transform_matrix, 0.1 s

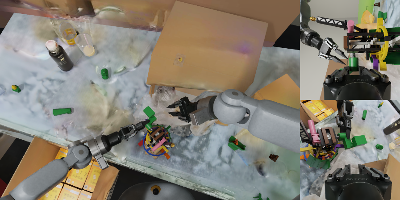R 432 -51 264, 26 54 -80, 84 28 46, 21. L 391 37 231, 41 -91 1, 0 0 -100, 24. Camera 151 36 1158, 34 -1 -94, -4 -100 0
right matrix: -0.473 0.843 0.257 0.432 0.792 0.279 0.543 -0.051 0.386 0.460 -0.800 0.264; gripper: 0.021
left matrix: -0.914 0.003 0.406 0.391 -0.406 -0.005 -0.914 0.037 0.000 -1.000 0.006 0.231; gripper: 0.024

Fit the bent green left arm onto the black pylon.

left matrix: -0.914 0.010 0.406 0.390 -0.406 -0.014 -0.914 0.035 -0.003 -1.000 0.017 0.233; gripper: 0.000
